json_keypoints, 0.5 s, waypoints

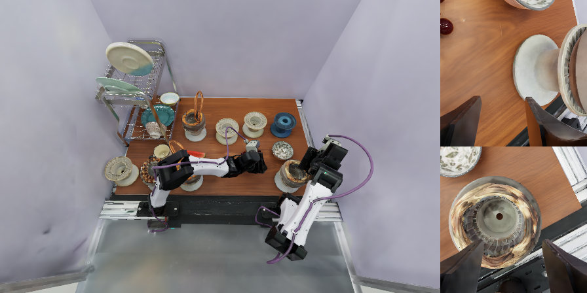R 140 -387 240, 59 -32 -74, -48 -88 0, 56. L 201 -211 102, 48 -68 -55, -34 -73 60, 41. Camera -182 5 961, 50 0 -86, 1 -100 1
{"right": {"points": [69.1, -348.5, 329.4, 158.3, -353.1, 240.5, 121.7, -420.3, 240.2]}, "left": {"points": [143.1, -129.7, 168.7, 190.9, -233.1, 120.4, 211.3, -189.0, 84.2]}}

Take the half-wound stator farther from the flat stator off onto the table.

{"right": {"points": [66.0, -343.6, 333.6, 158.2, -352.0, 248.0, 119.6, -418.7, 247.7]}, "left": {"points": [279.5, 17.7, 248.7, 308.3, -73.5, 166.5, 349.9, -10.9, 148.1]}}
